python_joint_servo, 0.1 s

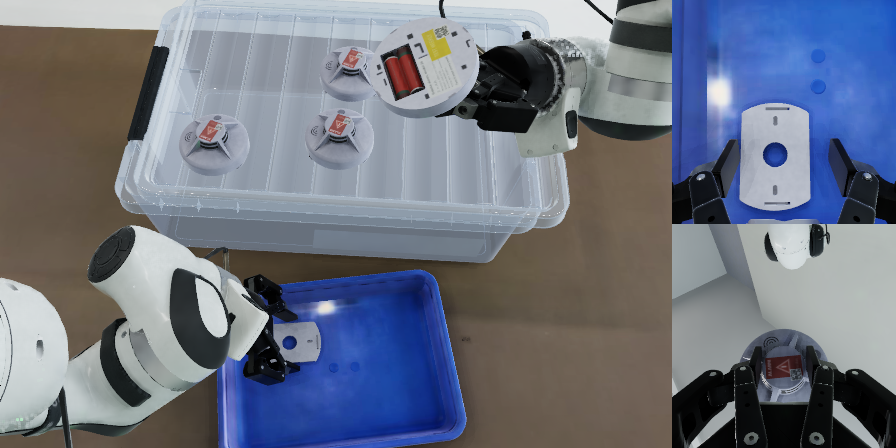R joints 30 16 -20 -111 103 51 71, 413 -41 452, -55 71 45, -75 -65 11, 45. L joints -36 -9 -13 -159 -76 159 108, 305 106 24, 5 -49 -87, -99 -13 1, 76. Camera 1 13 910, 50 4 -87, 7 -100 -1
right.servo_j([0.525, 0.272, -0.349, -1.937, 1.804, 0.896, 1.232])
right.gripper.move(0.045)
left.servo_j([-0.620, -0.160, -0.221, -2.777, -1.326, 2.782, 1.877])
left.gripper.move(0.076)

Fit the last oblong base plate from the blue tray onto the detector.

right.gripper.move(0.005)
left.servo_j([-0.620, -0.111, -0.224, -2.753, -1.333, 2.816, 1.898])
left.gripper.move(0.066)
